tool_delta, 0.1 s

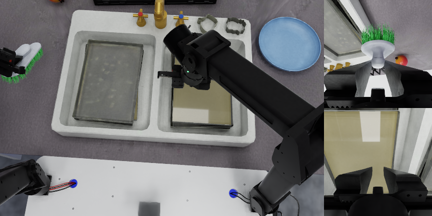R 79 714 307, -1 99 17, -100 -2 6, 24. L -353 600 327, 23 83 50, -92 1 40, 23. Camera 816, 1 95 31, 100 -1 0

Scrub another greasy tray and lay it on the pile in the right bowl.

R504559507504501501501 L500500500500500500477
